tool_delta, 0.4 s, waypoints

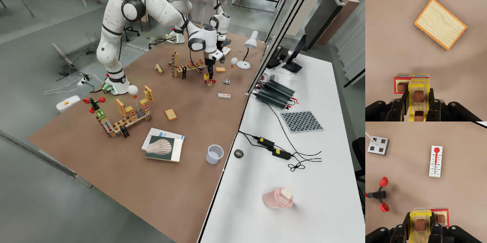R 258 686 961, 24 97 1, 3 0 -100, 32. L 390 765 1431, 0 100 0, -77 0 -64, 32. Camera 860, 5 80 60, 100 -6 0

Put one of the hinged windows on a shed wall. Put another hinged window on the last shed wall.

R437339450505502475468 L500500500500500500468
